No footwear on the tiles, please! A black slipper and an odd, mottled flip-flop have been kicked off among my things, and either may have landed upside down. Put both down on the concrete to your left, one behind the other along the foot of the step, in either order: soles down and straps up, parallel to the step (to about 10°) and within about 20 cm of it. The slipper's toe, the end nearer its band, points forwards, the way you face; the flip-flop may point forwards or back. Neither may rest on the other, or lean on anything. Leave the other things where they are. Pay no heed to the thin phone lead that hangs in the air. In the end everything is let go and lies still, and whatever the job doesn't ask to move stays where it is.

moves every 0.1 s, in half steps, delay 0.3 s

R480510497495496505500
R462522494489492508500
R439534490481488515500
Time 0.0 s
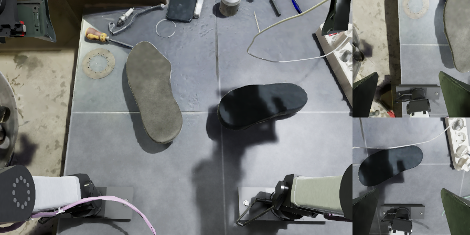C573 R570604321500589545600500498087 L432605320500590544600500501087

R425540490478486521500
R420540491478488523500
R417540489478488523500
R415540488478488525500
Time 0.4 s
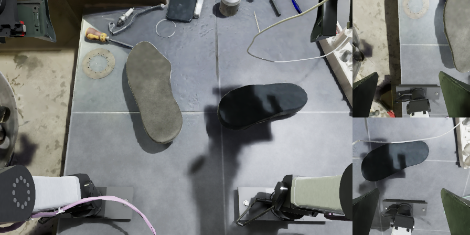C573 R565607319496592538600503503087 L432605320500590544600500501087

R415540486478488525500
R415540486476488524500
R413540486476488524500
R411542488478488525500
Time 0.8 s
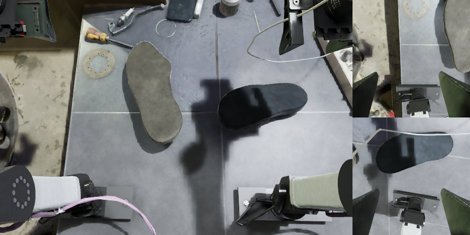C573 R553615317485596525599513510087 L432605320500590544600500501087

R411542488477490527500
R411542488477490527500
R411542488475490526500
R435526491482492521500
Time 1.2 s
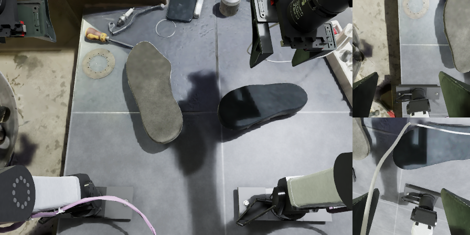C573 R541622315474596510596524516087 L432605320500590544600500501087

R435526487482492521500
R429530487482490523500
R422538483478488525500
R420544483472486526500
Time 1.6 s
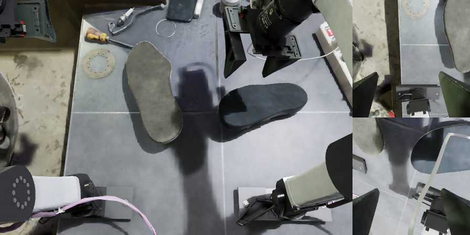C573 R530629313465594498592534518087 L432605320500590544600500501087

R418544481471486528500
R430536483475488526500
R430536481473486528500
R430540481471484532500
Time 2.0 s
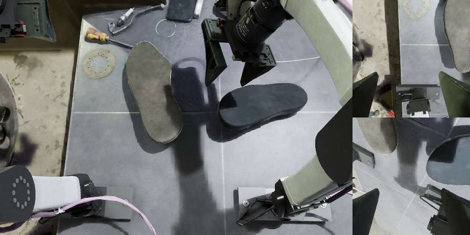C573 R520637311458589484587544520087 L432605320500590544600500501087

R440532484477486529500
R442534483477486529500
R446528485479486529500
R446532483479486529500
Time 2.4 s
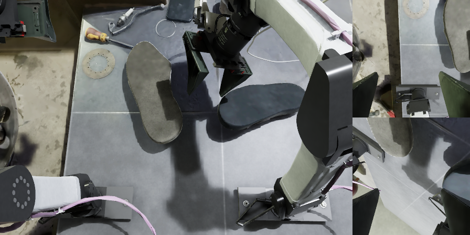C573 R511645308451581468581556518087 L432605320500590544600500501087

R459518489486490524500
R465510492490492523500
R468510495493494521500
R468514497491494521500
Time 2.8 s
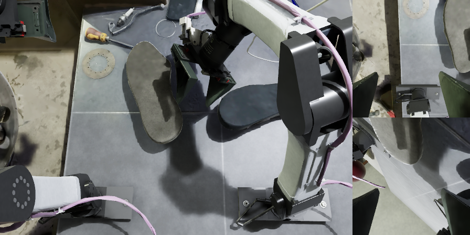C573 R504652306447572454575565515087 L432605320500590544600500501087

R470512497491494519500
R472510499495496519500
R471506501497496518500
R471504501497496518500
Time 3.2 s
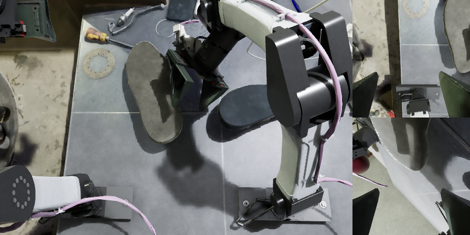C573 R501655304444565449570570513087 L432605320500590544600500501087

R474506500495496515500
R475502502495498515500
R479496507500498514500
R483492507502500512500
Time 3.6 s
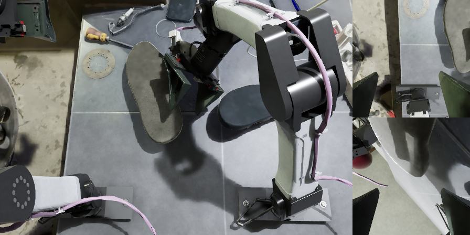C573 R500658303443561445567573512087 L432605320500590544600500501087

R482490509502500511500
R484490510502500511500
R484490510502500511500
R487492506501500508500
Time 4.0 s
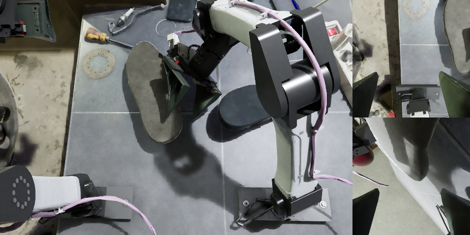C573 R499659303442559443566574511087 L432605320500590544600500501087

R491494503
R496498501
hold
hold
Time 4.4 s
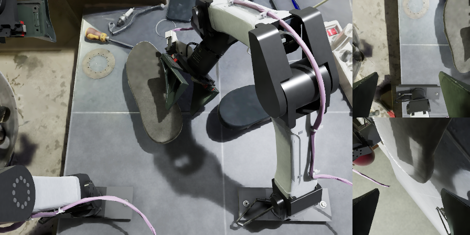C573 R497658304440557444563577511087 L432605320500590544600500501087

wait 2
R491510491
R482522483
R476528474
R478528462493504495500
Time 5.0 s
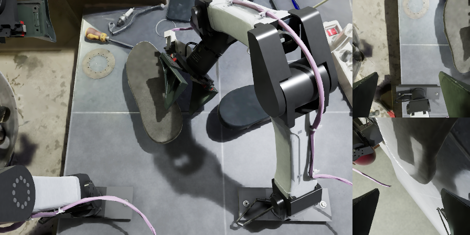C573 R496658304440557444562578511087 L432605320500590544600500501087

R477524464493506495500
R479518464491506494500
R484510463491504494500
R485506457489502492500
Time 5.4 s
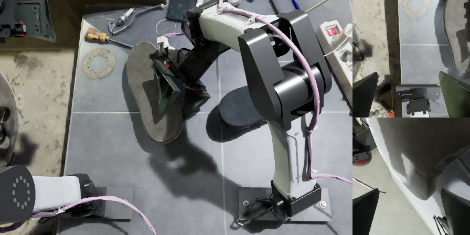C573 R492663302439558445560578515087 L432605320500590544600500501087

R491498458487502492483
R496492463487502490483
R499486467489502490474
R499484469491500492482
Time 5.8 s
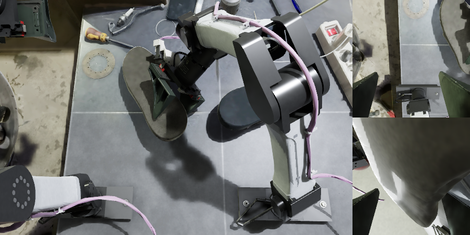C573 R489665301437557447559579516083 L432605320500590544600500501087

R501482472491500492473
R500480474493500493481
R502480476493500491471
R501480480495500491480
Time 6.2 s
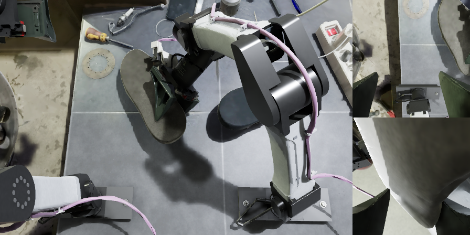C573 R487664300437557446560579514053 L432605320500590544600500501087

R503482484497502491467
R505488495501502492477
R508490499504504490481
R510492500504504490481
